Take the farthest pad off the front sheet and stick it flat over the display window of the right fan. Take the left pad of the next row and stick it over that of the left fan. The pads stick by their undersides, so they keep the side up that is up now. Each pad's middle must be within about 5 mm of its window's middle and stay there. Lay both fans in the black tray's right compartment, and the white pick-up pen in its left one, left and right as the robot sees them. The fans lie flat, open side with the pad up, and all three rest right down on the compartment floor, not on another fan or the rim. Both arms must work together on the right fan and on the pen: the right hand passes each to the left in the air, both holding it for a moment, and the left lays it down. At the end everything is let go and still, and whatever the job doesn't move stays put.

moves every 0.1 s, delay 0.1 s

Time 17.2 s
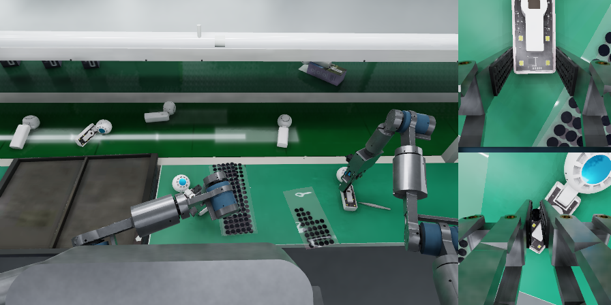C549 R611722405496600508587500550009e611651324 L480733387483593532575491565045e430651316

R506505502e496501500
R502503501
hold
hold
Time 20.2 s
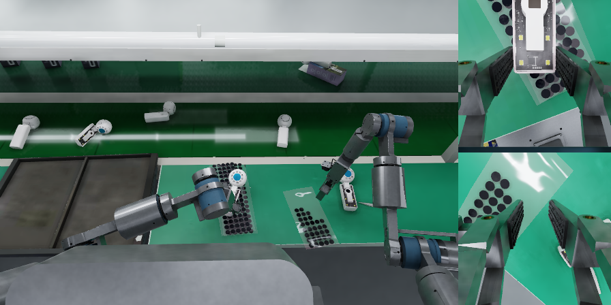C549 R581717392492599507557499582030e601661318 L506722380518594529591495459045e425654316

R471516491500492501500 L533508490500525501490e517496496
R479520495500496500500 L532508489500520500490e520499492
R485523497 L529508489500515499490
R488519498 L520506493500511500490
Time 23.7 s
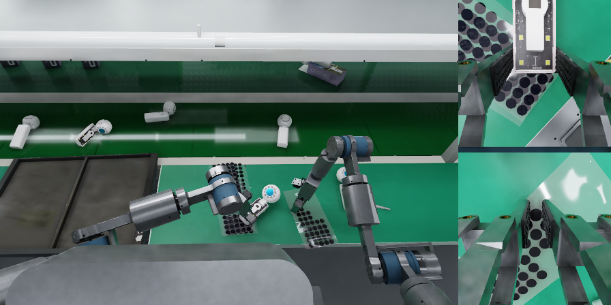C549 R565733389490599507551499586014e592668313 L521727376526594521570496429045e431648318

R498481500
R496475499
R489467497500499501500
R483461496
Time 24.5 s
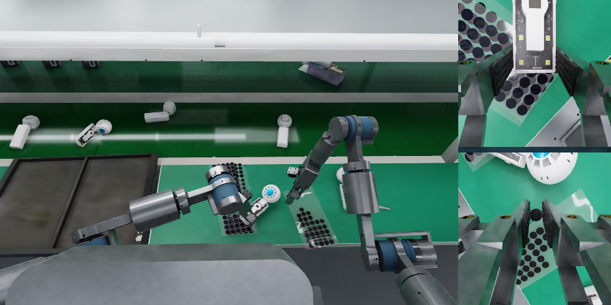C549 R553712385481598505532501595014e590663318 L521727376526594521570496429045e431648318

R480497494502480508500
R480497494502480509500
R480499496502482508500
R480501497502485506500
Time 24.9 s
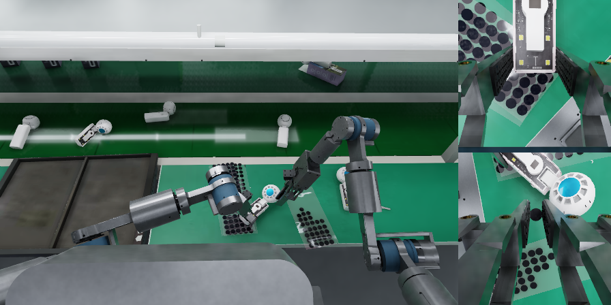C549 R545711383469595500502500600014e590663318 L521727376526594521570496429045e431648318

R479505500501491504500
R478508503500496502500
R483508503
R488507502
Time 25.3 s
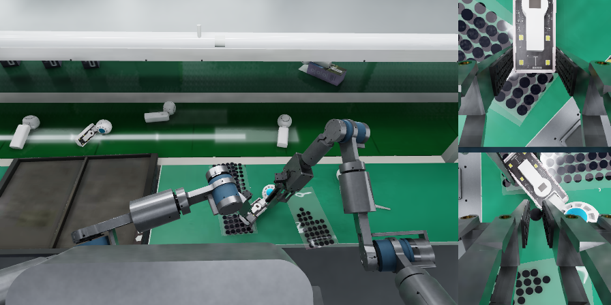C549 R537715382465594498494500600014e588663318 L521727376526594521570496429045e431648318

R492506502
R493505501
R497503501
hold
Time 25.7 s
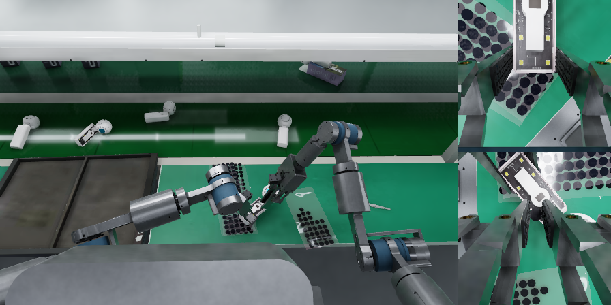C549 R534716383465594498494500600014e586663318 L521727376526594521570496429045e431648318

hold
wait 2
R496502500
R491503501
R489504502
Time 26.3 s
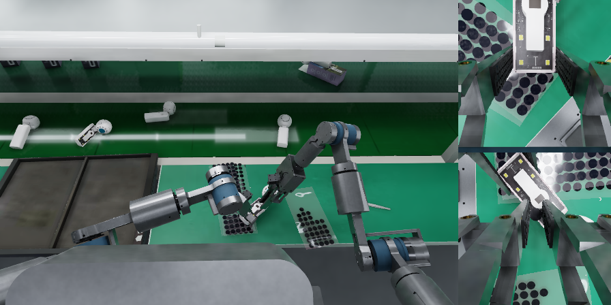C549 R533717383465594498493500600014e586663318 L521727376526594521570496429045e431648318

R488505503
R491505502
R494504501
R497504500
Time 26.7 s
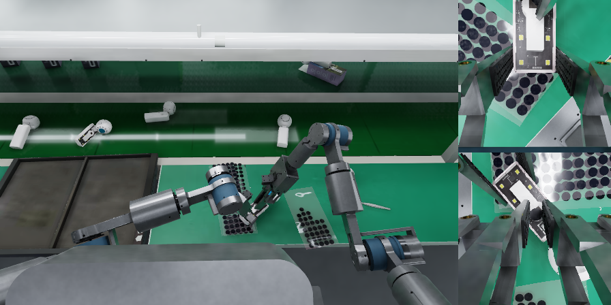C549 R529719384465594498493500600014e583663318 L521727376526594521570496429045e431648318

R499504500
R500502500
hold
hold
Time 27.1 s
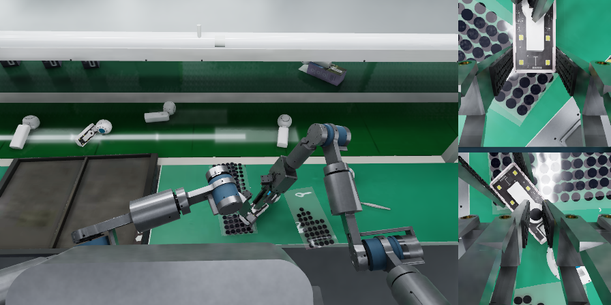C549 R528720384465594498493500600014e583663318 L521727376526594521570496429045e431648318

hold
R499501500
R499502500
R499501500
hold
R500500500500500500514
R500500500500500500512
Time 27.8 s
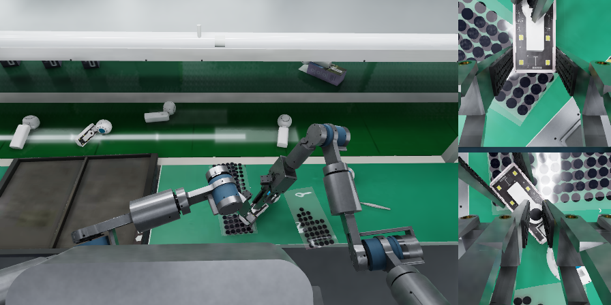C549 R528720384465594498493500600017e583663318 L521727376526594521570496429045e431648318

R500500500500500500508
hold
R502493500
R504487500
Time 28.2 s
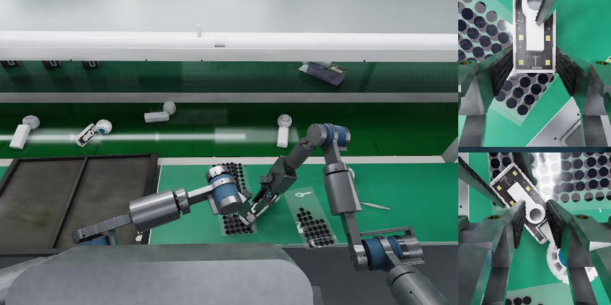C549 R528720383465594497493500600025e583663318 L521727376526594521570496429045e431648318

R511476500501502500500
R518466501501503500500
R532477500501514501540 L494499500
R544490500502525502540 L488497500
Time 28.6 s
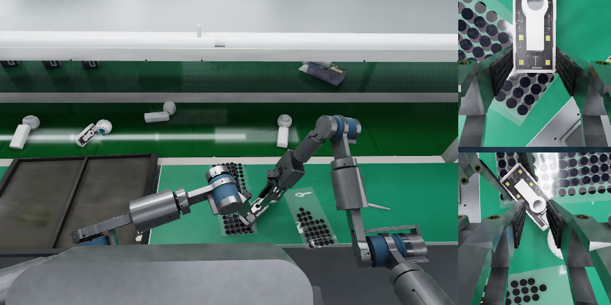C549 R535707385464593504503497600036e587664317 L521726375527594521570496428045e429649318

R549501497501528502530 L474493502
R549504499502529501511 L463490503e474520496
R548506498502529501500 L451487504e466523494
R548505498502529502500 L444485504
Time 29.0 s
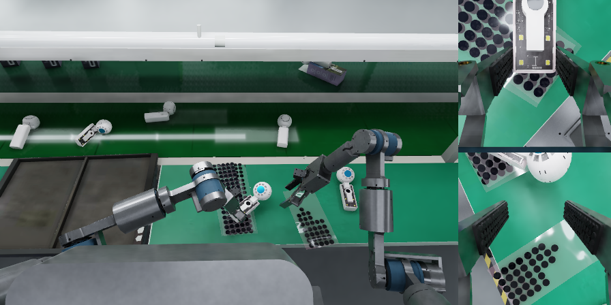C549 R554708385466592518540497592065e595671308 L510723375527594521569496428045e420653318

R548505498502529502500 L439487506
R548505498502529502500 L438488507500501500490
R548505498502529501500 L438491509500502500490e458510494
R549505498502529501500 L438493511500502501490e461509492
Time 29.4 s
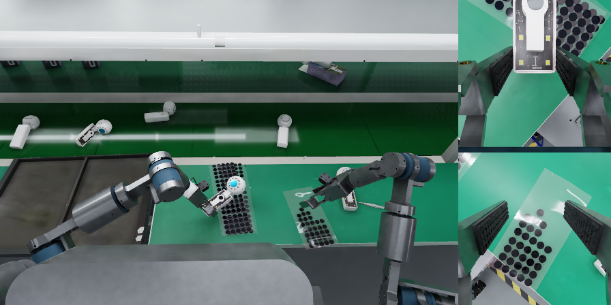C549 R574710385475591534576497565065e599678297 L486716377528594521568496427045e401658317

R548505498502529502500 L439496512500502500490
R548505498502529502500 L439498514500503500490
R547505498502528501500 L439500515500503500490
R547505499502528501500 L439499516500503500490
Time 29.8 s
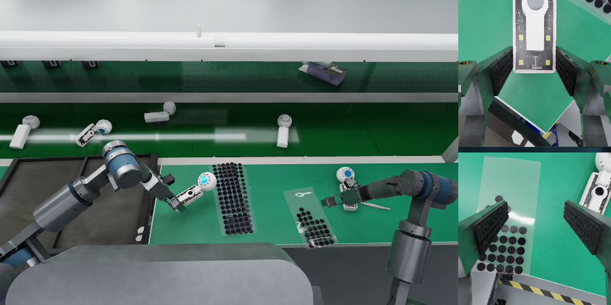C549 R595712386490589545596498526065e601682288 L459715381528594519565496424045e384659314

R544510501502524501500e504504487 L439499516499503500490
R540516503501519501500e505503488 L439499515499503500490
R530522505501510500500 L439499515500503500490
R521526507500504500500 L439499515500503500490
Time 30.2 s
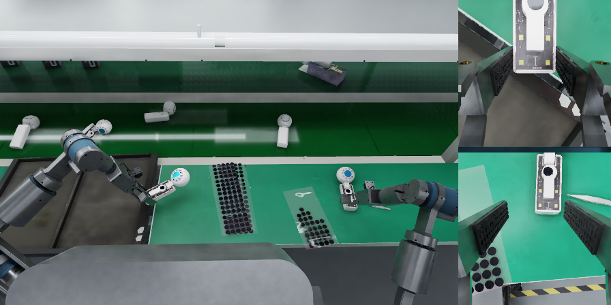C549 R613718388504587548600499493065e601683283 L431715387529594516559496419045e367655310

R513520506 L439499516500503500490
R507512504 L440498515500503500490
R503506502 L440498515500503500490
R501502501 L440498516500503500490e485485500
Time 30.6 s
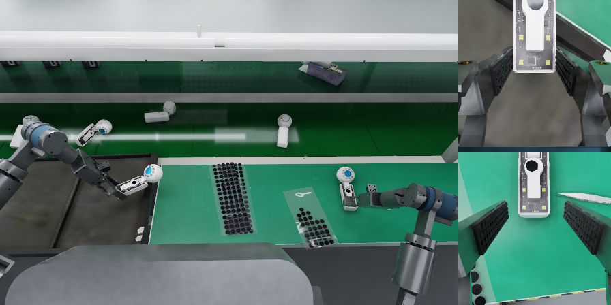C549 R617724390504588548600500492065e602684281 L405715392530594514554496416045e357648308

L443499515500502500490e489485502
L447501513500502500490
L460511510
L473520508500501500490
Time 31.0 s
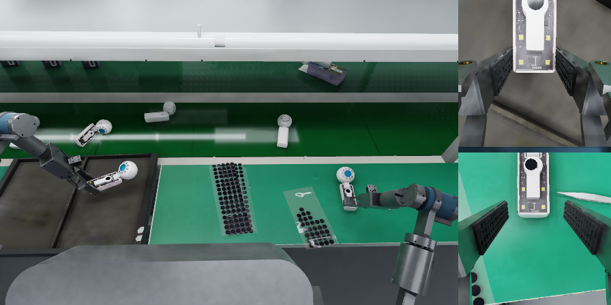C549 R617724390504588548600500492065e602684281 L382716397530594514551496414045e353643309

L487528504
L497531501
L500526500
L500519499
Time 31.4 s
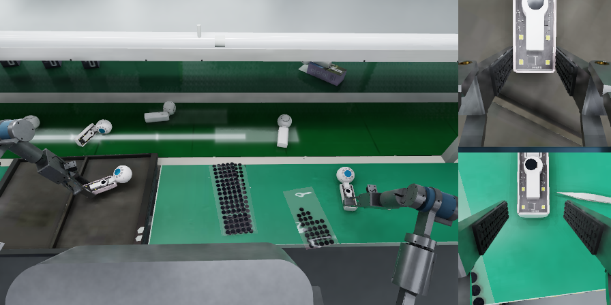C549 R617724390504588548600500492065e602684281 L379726398531594513550496414045e353644309

L500512500
L501509500
L500504500
hold
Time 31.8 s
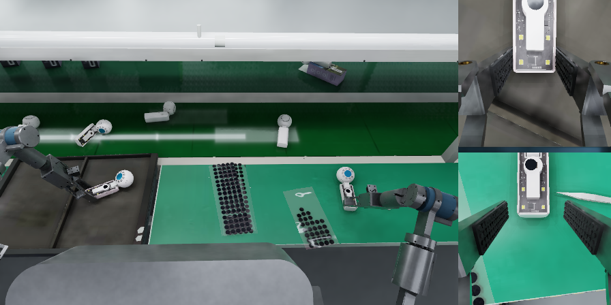C549 R617724390504588548600500492065e602684281 L380731398530594513550496413045e354645309

hold
hold
R500503501
R500506503
R500507505
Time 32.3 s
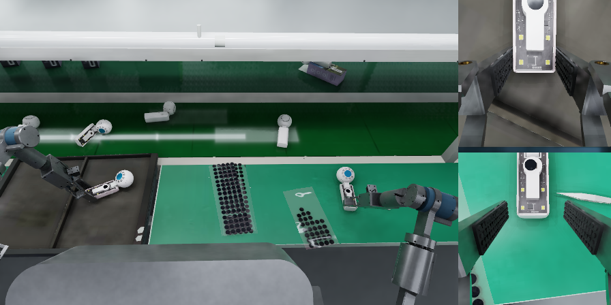C549 R617725391504588548600500492065e602684281 L380731398530594513550496413045e354645309

R499508505
R499505503
R500505503
R500507504
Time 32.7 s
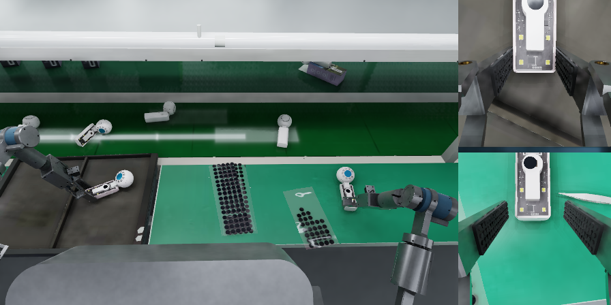C549 R617728392504588548600500491065e602684281 L380731398530594513550496413045e354645309

R500505503
R500505503
R499507505
R499505504
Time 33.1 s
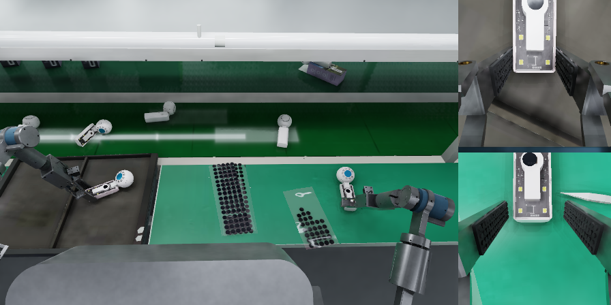C549 R617731393504588547600500491065e601684281 L380731398530594513550496413045e354645309

R500505503500499501500
R500507504
R499504502500500500468 L500500500500500500522
R500500501500500500468 L500500500500500500522
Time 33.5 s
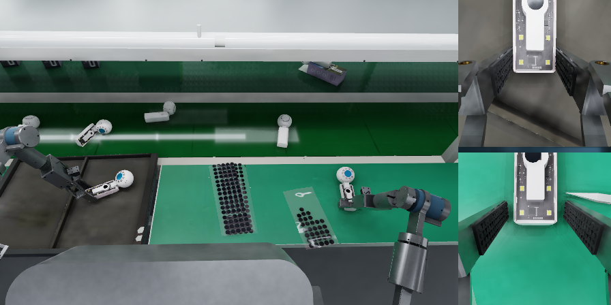C549 R617734394503588547600500492060e601684282 L380731398531594513550496413046e354645309

R500500500500500500478 L500500500500500500517
R500500500500500500490
R500500500500500500490
R500499500500500500490
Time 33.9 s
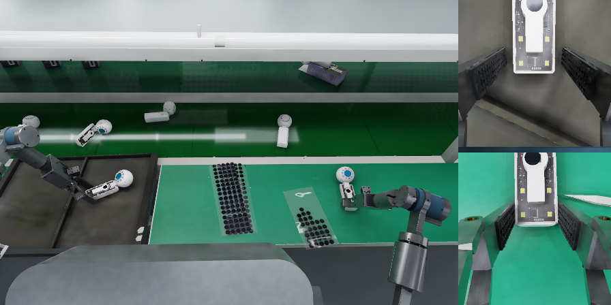C549 R617733394503588547600500493044e601684282 L380731398531594513550496413064e354645309

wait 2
R500494500 L500493500
R500488500 L499487500
R500474500 L498473500
R500461501 L496462500
R483458500501494500490 L496449500
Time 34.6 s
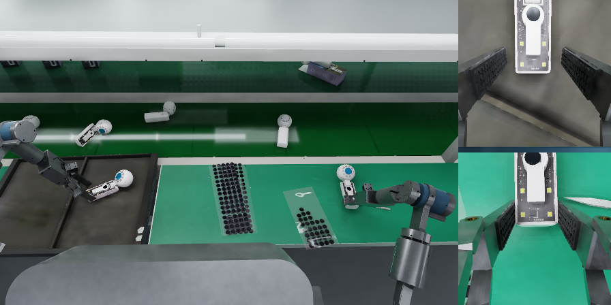C549 R616724394503588547600500493044e601683285 L379722398530594513550496413064e353642309

R466461498501488500490 L496441500
R450478497500482500490 L510443496500503500509
R441493497500479500490 L524447492500506501509
R437499496500479500490 L541465487501509502507
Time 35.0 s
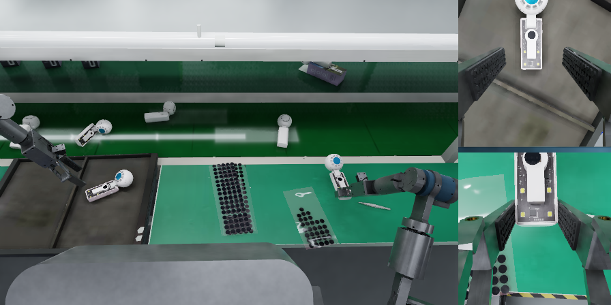C549 R598714392492588546599500517044e601681290 L383698396530595512547496412071e351636312

R437500495500479500490e496501501 L553482483501511502500
R437500495500478500490e497499504 L558494480500511502500
R438500496500478500490 L559497481501511502500
R438499496500478500490 L559498481501512502500e528512511
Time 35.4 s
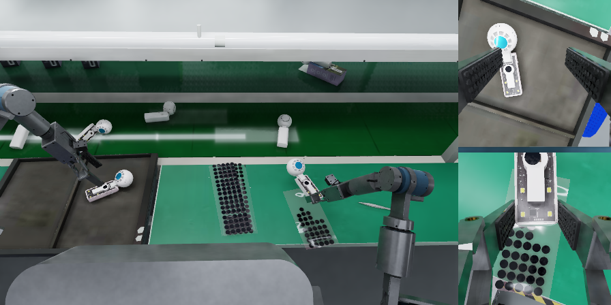C549 R575714390480588543590500544044e598681291 L404692391530595509535498406072e356636315

R437499495500478500490 L559498481500512502500e533510513
R437499495500478500490 L560498481500512502500
R437499496500478501490 L560498481501512502500
R437499496500479501490 L558498482501511502500
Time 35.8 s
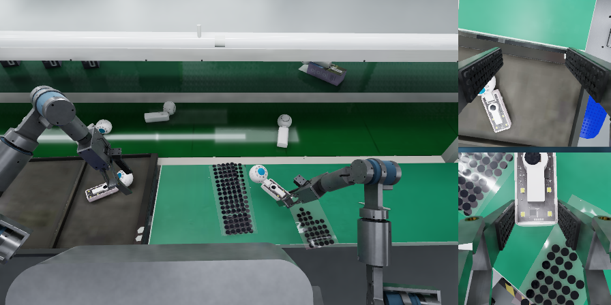C549 R548714387467588533571500570044e591679296 L429692384528596504518499402072e369639321

R437498495500479500490e486490519 L556498483500510502500
R437498495500478500490e485487522 L550500488500507501500
R438498496501478500490 L544502493500505501500
R438498496500478500490 L538504496
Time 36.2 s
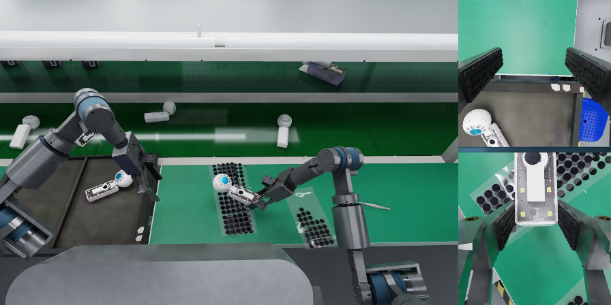C549 R522714384458588521545500589044e583674304 L451692379526597501506499400072e382639326

R437498495500478500490 L535505499
R441498496500480500490 L524505500
R445498496500481500490 L516503500
R455498497500485501490 L507501500
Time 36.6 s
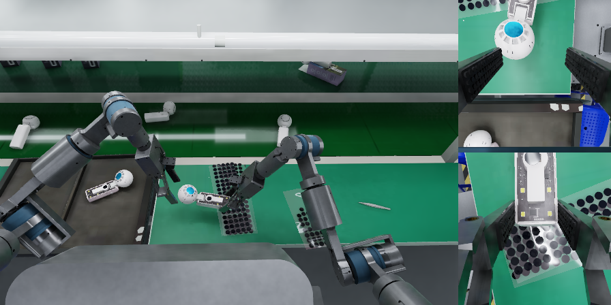C549 R497714381454588507515500599044e572666312 L464694378525597500504499400072e391638328

R463498497500488501490 L502500500
R476498498500492500490
R484497499500495500490
R492499500
